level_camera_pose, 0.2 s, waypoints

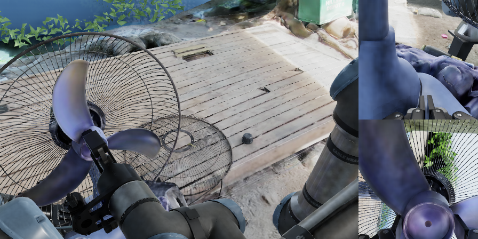R -177 516 484, -53 12 84, -18 -98 2, 68. L -243 857 511, 88 47 11, 23 -21 -95, 7. Camera 1065, 0 67 74, 100 0 0
R456629371447512584482402502068 L439714378588547511523479405007

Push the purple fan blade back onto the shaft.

R455629372447512584482402502028 L439714378588547511523479405006
